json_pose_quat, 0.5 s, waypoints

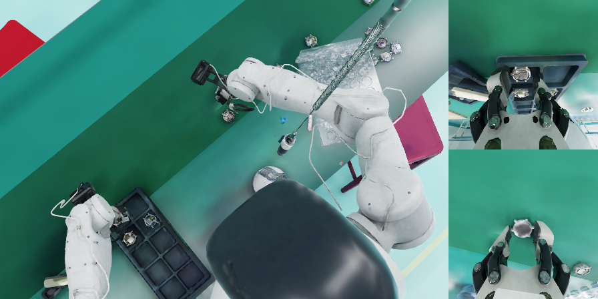R 506 -260 11, 33 12 -94, 34 -94 0, 46. L 414 252 19, 0 -1 -100, -2 -100 1, 43. Camera 184 14 1335, 13 -11 -98, -66 -75 0
{"right": {"position": [0.506, -0.260, 0.011], "rotation": [0.031, -0.969, -0.170, -0.175], "gripper": 0.046}, "left": {"position": [0.414, 0.252, 0.019], "rotation": [0.003, 1.000, -0.012, 0.002], "gripper": 0.043}}

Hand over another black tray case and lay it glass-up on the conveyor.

{"right": {"position": [0.506, -0.259, 0.011], "rotation": [0.030, -0.969, -0.171, -0.178], "gripper": 0.064}, "left": {"position": [0.413, 0.252, 0.019], "rotation": [0.002, 1.000, -0.011, 0.002], "gripper": 0.000}}
